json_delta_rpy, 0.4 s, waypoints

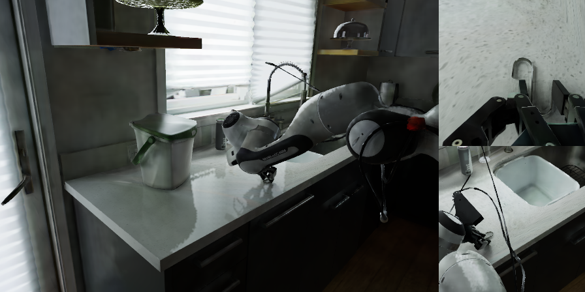R 794 -187 14, 9 -64 -76, -99 -13 0, 34. Camera 52 612 470, 76 -58 -29, -60 -80 2

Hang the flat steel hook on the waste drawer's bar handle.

{"arm": {"position": {"x": -10.9, "y": 0.3, "z": -5.4}, "rotation": {"roll": 0.2, "pitch": 0.3, "yaw": -1.2}, "grip": 0.00}}
